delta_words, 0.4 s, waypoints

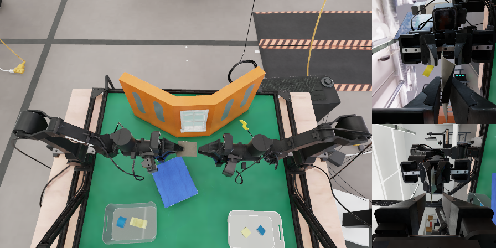R 48 770 263, -100 -5 3, -5 100 0, 24. L -25 765 266, 100 -2 -4, 2 100 4, 8. Camera 1023, -1 91 42, 100 1 0

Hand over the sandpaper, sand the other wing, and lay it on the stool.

R right 22 up 22 away 10 tipnear 1 cw 2 open 1 L left 12 up 7 away 4 tipnear 2 ccw 2 tipleft 2 close 7
